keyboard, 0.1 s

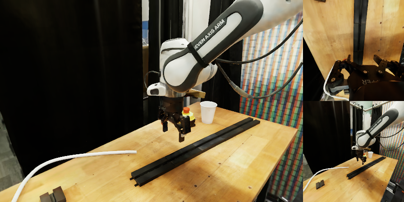R 68 364 588, 1 100 -1, 56 -1 -83, 85. Camera 482, -1 35 94, 100 4 0

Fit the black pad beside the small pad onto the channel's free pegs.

esc
